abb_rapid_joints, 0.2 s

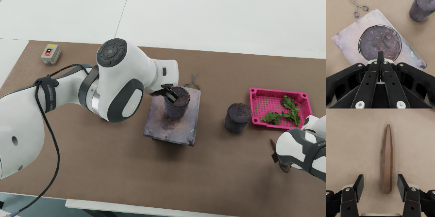R joints -17 -26 19 -167 23 148 -38, 354 -403 30, 11 7 -99, 35 -94 -3, 56. L joints -16 -15 -28 -133 -16 149 15, 458 29 236, 36 -34 -87, -69 -73 0, 0. Camera -10 5 864, 54 6 -84, 9 -100 -1
T_ROB_R: MoveAbsJ [-17.2,-25.6,19.3,-167.3,23.0,147.8,-38.0], vmax, fine, tool0;
T_ROB_R: g_MoveTo 56.2;
T_ROB_L: MoveAbsJ [-15.7,-14.8,-27.5,-132.5,-16.2,149.4,14.7], vmax, fine, tool0;
T_ROB_L: g_MoveTo 0.0;

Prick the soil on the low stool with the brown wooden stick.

T_ROB_R: MoveAbsJ [-19.0,-22.8,21.4,-167.2,20.7,151.0,-35.8], vmax, fine, tool0;
T_ROB_R: g_MoveTo 56.5;
T_ROB_L: g_MoveTo 0.4;
